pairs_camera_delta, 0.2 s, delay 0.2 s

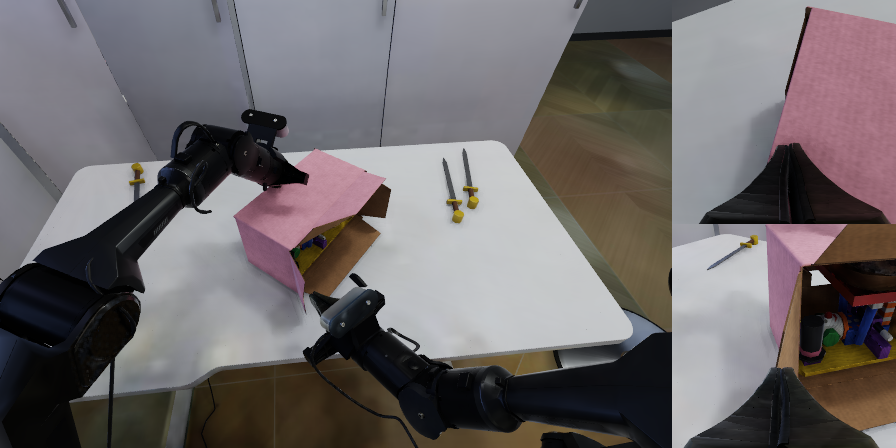R -30 122 551, -63 -37 68, 75 -50 43, 0. L -102 -94 676, 22 4 97, 94 27 -22, 0. Camera 607, 0 -65 -76

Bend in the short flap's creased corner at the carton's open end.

R: position x=-23 y=-10 z=+19 rotation rx=+0.3 ry=+0.1 rz=+1.5 | L: position x=+0 y=+0 z=+0
